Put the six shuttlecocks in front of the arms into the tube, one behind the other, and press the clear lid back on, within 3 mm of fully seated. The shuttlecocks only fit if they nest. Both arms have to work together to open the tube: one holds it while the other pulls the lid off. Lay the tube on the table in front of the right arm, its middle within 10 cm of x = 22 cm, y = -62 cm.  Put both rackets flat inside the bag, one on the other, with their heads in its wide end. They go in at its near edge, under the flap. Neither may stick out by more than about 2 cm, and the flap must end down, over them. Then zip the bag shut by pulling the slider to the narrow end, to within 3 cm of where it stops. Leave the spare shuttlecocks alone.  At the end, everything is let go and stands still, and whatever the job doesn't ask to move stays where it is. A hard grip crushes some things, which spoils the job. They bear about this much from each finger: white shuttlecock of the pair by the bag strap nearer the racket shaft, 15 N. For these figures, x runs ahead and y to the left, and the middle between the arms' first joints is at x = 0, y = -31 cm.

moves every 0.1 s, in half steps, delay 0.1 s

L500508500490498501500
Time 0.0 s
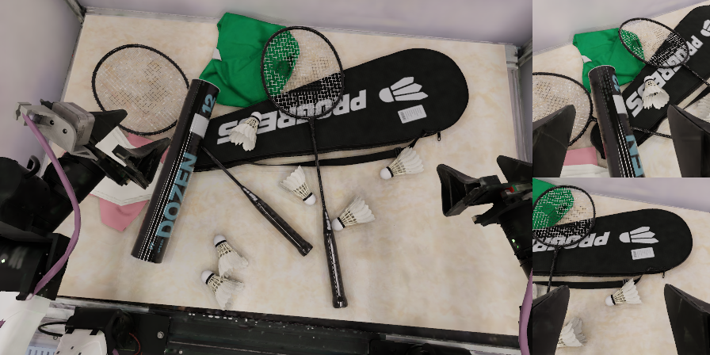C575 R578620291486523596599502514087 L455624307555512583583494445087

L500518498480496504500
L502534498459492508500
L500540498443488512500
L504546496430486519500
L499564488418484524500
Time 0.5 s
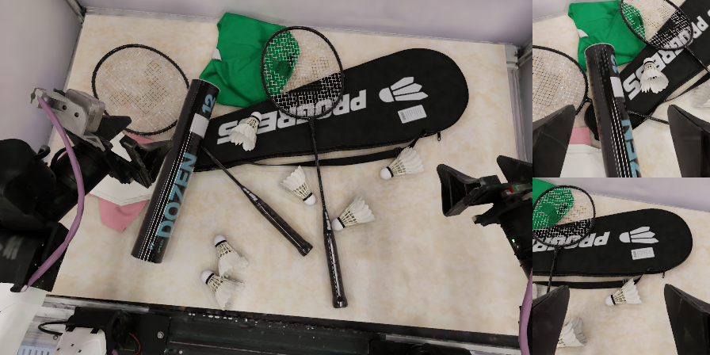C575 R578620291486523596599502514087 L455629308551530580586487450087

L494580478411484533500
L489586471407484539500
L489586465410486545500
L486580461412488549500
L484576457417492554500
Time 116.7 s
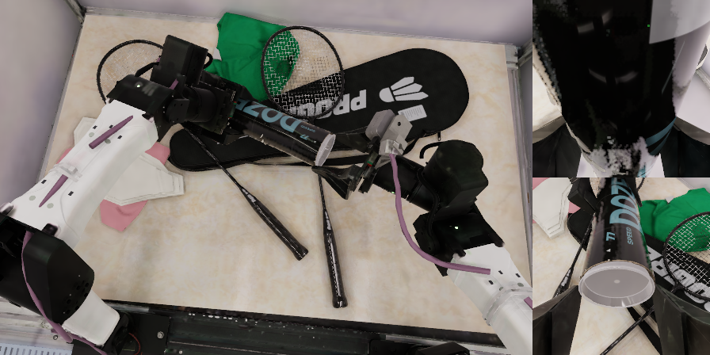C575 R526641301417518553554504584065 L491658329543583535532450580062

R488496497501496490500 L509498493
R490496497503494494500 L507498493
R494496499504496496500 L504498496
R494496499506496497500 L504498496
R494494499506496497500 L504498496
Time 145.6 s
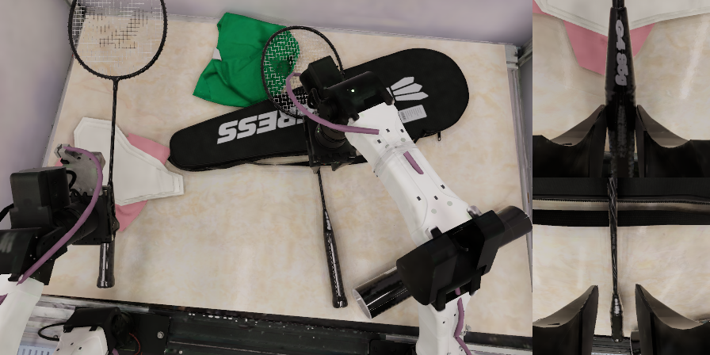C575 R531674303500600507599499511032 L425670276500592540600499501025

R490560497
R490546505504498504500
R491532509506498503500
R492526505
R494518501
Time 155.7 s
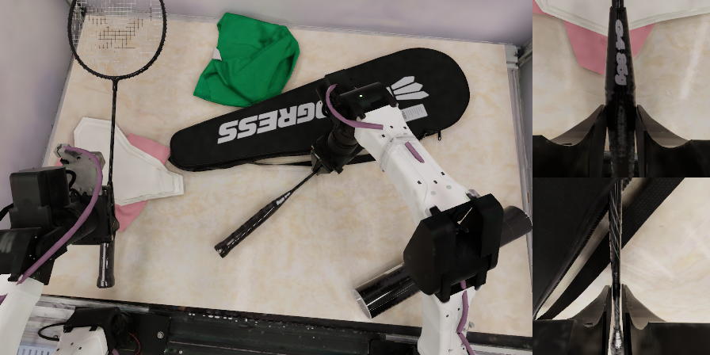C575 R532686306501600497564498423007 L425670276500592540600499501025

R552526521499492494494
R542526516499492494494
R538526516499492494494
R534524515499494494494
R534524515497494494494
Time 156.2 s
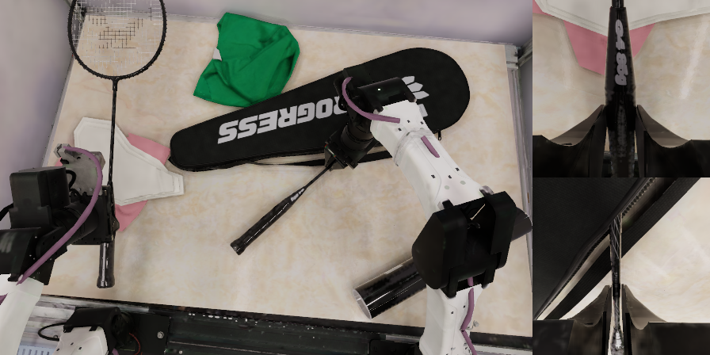C575 R539686308501600498566498425007 L425670276500592540600499501025

R532524515497496494494
R531526513499496494494
R531526511499496494494
R529526509499496494494
R529526511499496494494
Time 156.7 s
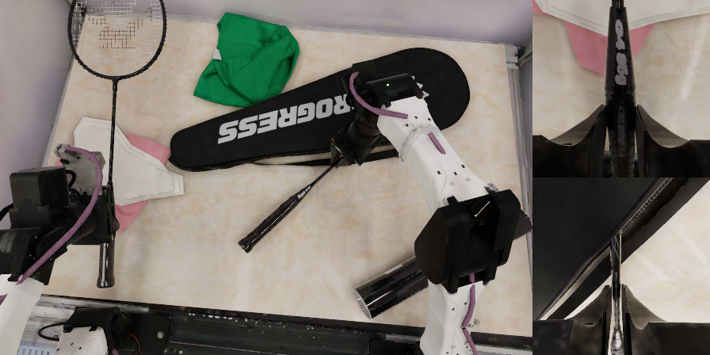C575 R542686310501600498567498426007 L425670276500592540600499501025

R525526510499496494494
R521526508499496494494
R517524506499498494514
R513524507499498494509
R513526507497498494507
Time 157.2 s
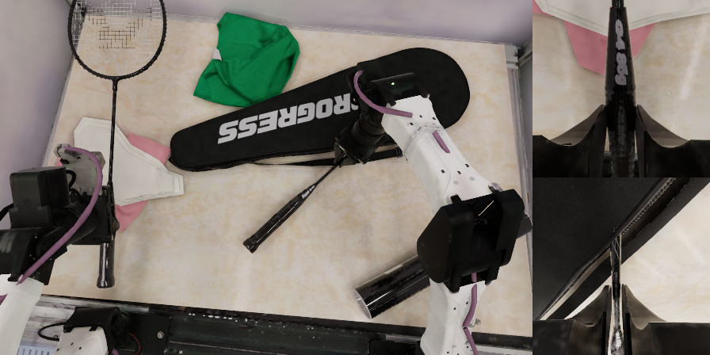C575 R544686310501600498567498426012 L425670276500592540600499501025

R513526507499498494500
R513526505497498494500
R512522501497498494500
R508516499
R504508500
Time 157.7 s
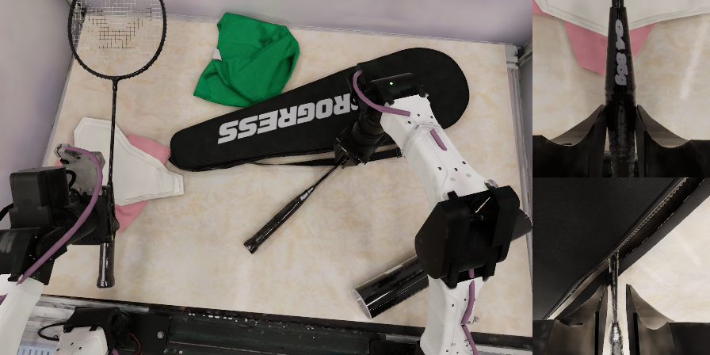C575 R546688311503600497568495427015 L425670276500592540600499501025

hold
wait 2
R498480498
R498460496
R492420497502502502500
R486384499506502501500
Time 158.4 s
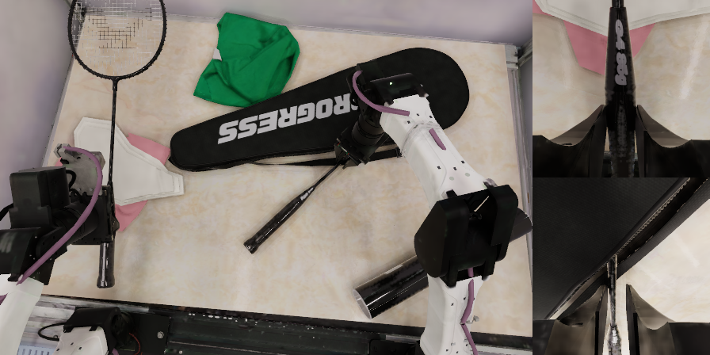C575 R546688311504600497568495427015 L425670276500592540600499501025

R449386495524506502506
R416402486540510502506
R369430477557514508513
R333438494578516516508
R315446522592524531513
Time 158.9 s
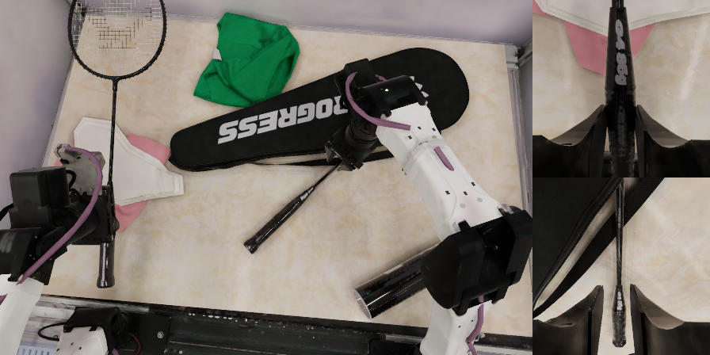C575 R536676306506599509568503427025 L425670276500592540600499501025

R317450540596530541508
R318448552596536557513
R317440556593536567508
R314428554588536582512
R312414553583532590508
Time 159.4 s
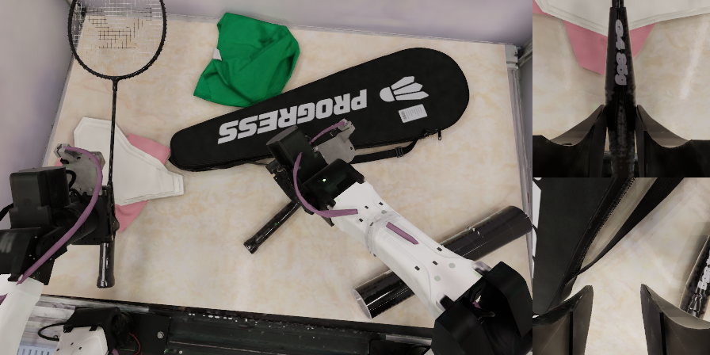C575 R506679302493586551558545432043 L425670276500592540600499501025

R336416548571528587509
R360428544560524582505
R405470539542518562500
R444510528528514543500
R468516521519510528500
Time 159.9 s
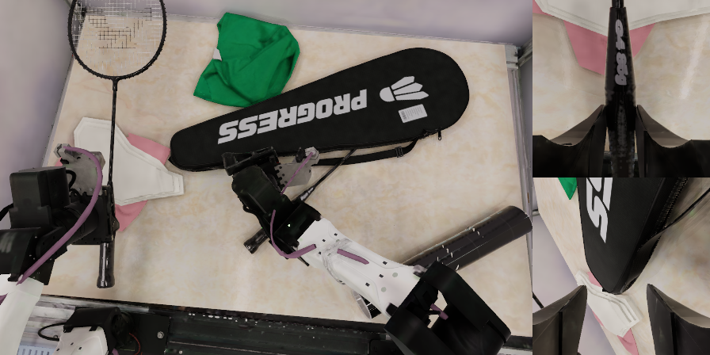C575 R483678306474559576528580447054 L425670276500592540600499501025

R474506517516506523500
R473482513514504521500
R475472509512502519500
R478470504510500515500
R480474502509500513500
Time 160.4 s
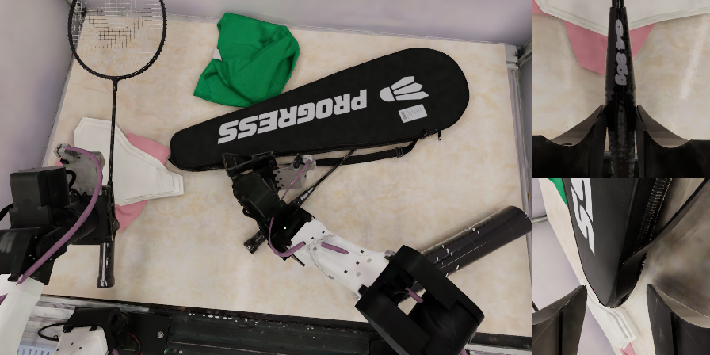C575 R482683308474554580521584450054 L425670276500592540600499501025

R482478502507500511500
R482480500507500509500
R484482500505500510500
R486488497503500506500
R492494499
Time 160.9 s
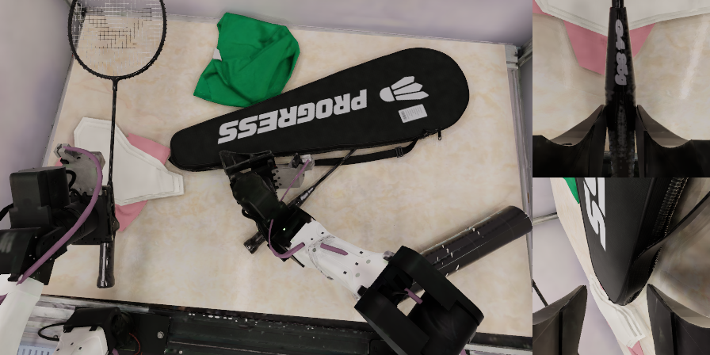C575 R480681308472551581518586452054 L425670276500592540600499501025

R496498500
hold
hold
R504508504
R509516507
R509516507
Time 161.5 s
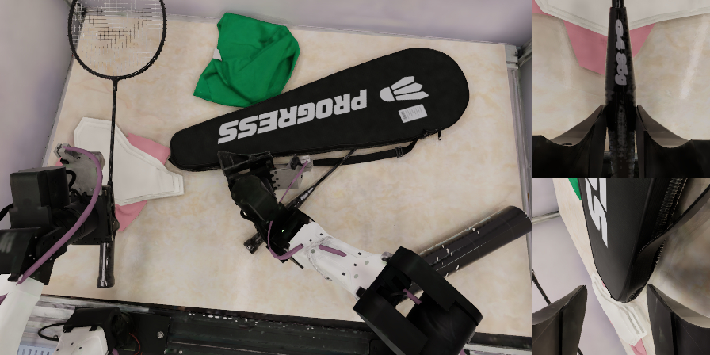C575 R479681308471550581517586452054 L425670276500592540600499501025

R509512505
R509506505
R511504505
R519504512500504500500
R528506519500506500500
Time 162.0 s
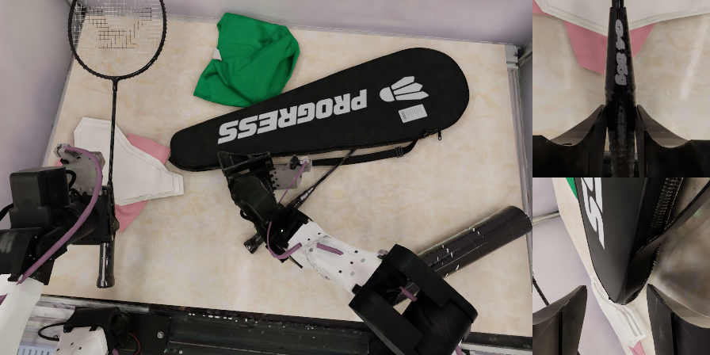C575 R479682308471550582516587453054 L425670276500592540600499501025

R535506525500508498500
R541506532500510498500
R546506536498512498500
R548504535498512498500
R546504534498510498500
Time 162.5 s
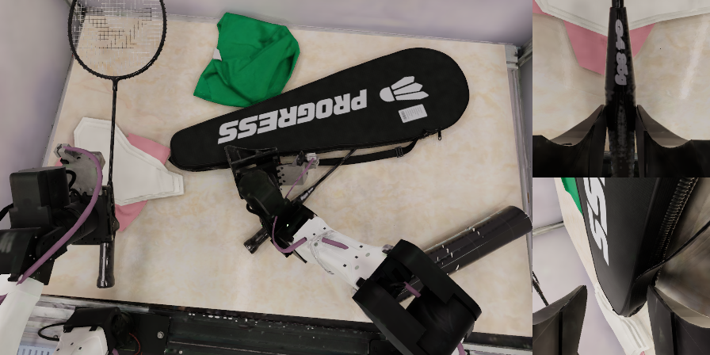C575 R483682312474550583514587453054 L425670276500592540600499501025

R545504532500510498500
R541504528498510498500
R537504525498508498500
R528504517498506498500
R519504512
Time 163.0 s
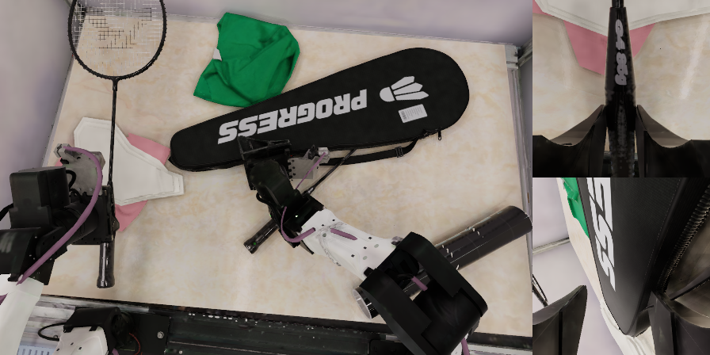C575 R490682317479550584511587452054 L425670276500592540600499501025

R513490507
R511476505
R509460509
R508444515
R505426526
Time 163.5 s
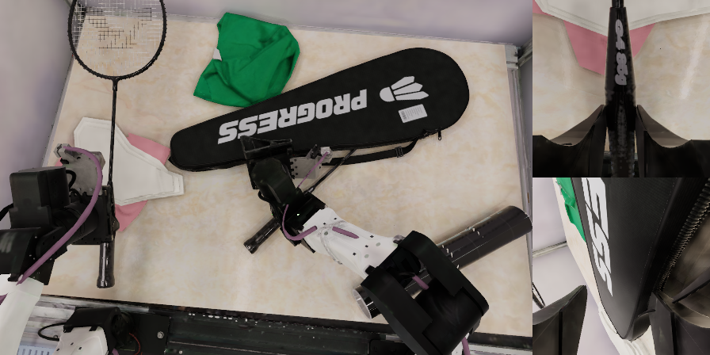C575 R491683318481552583513586450054 L425670276500592540600499501025

R504412536
R502416544504502504500
R503424550
R501442550
R499458552
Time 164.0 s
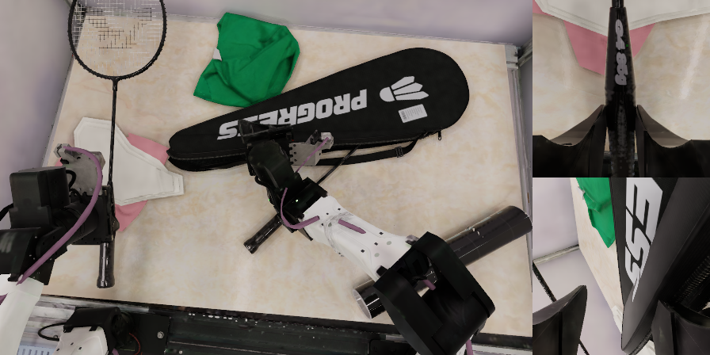C575 R490674324482550585510587451054 L425670276500592540600499501025

R499478548
R498500542495494494500
R502516522493494493500
R503516508493494493500
R502508502493494495500
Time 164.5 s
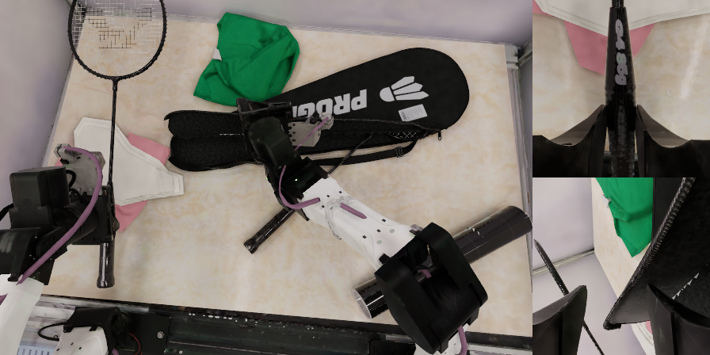C575 R489669333482548586508588453054 L425670276500592540600499501025

R500502502496494496500
R500500502496494496500
R502500502498494496500
R505494485498496496500
R509492465
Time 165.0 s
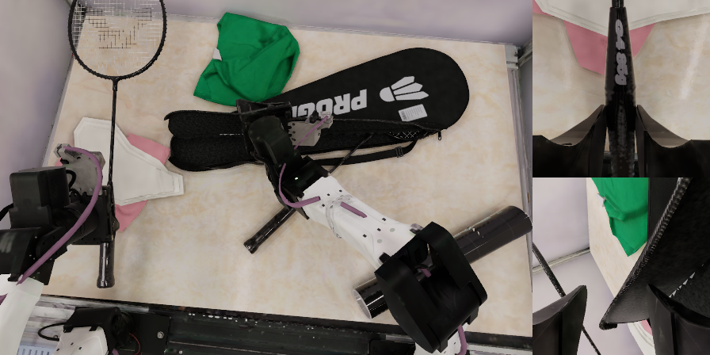C575 R489670333481549585510587452054 L425670276500592540600499501025

R515480424
R523464389
R527440371498494496500
R526422373495490494500
R546442391478480480495
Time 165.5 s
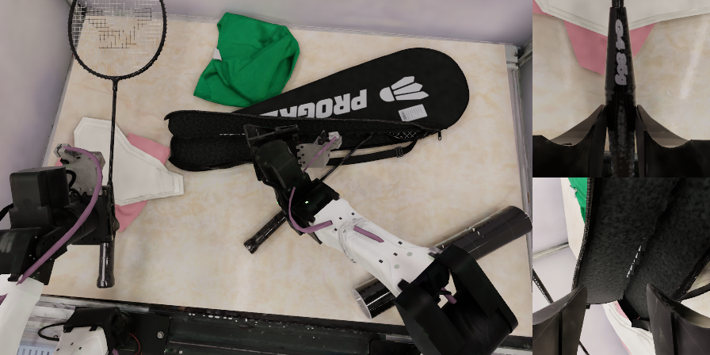C575 R494673320482555581516583447054 L425670276500592540600499501025

R571482401460474464495
R584522397441460452492
R594542392428454447495
R599540388423448455493
R598532376420446464495
